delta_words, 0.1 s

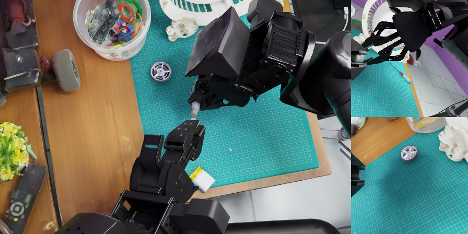R 41 924 247, -50 86 -14, 83 42 -37, 14. L 28 897 186, 44 32 84, 44 74 -52, 12. Camera 1010, 0 97 23, 100 0 0

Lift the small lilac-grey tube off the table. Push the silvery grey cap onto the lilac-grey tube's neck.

R right 0 tipaway 0 close 14 L right 1 down 4 away 5 tipaway 1 close 12
